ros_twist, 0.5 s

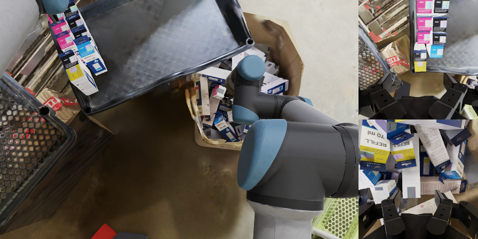R 705 -86 -103, 3 8 -100, -97 23 -1, 58. L 675 440 330, -10 -6 -99, 53 -85 0, 85. Camera 372 62 964, 19 2 -98, 12 -99 0

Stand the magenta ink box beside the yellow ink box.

right_twist: {linear: {x: -0.001, y: -0.006, z: -0.009}, angular: {x: -0.01, y: 0.02, z: 0.00}}
right_gripper: {position: 0.058}
left_twist: {linear: {x: 0.000, y: 0.000, z: 0.000}, angular: {x: 0.00, y: 0.00, z: 0.00}}
left_gripper: {position: 0.085}
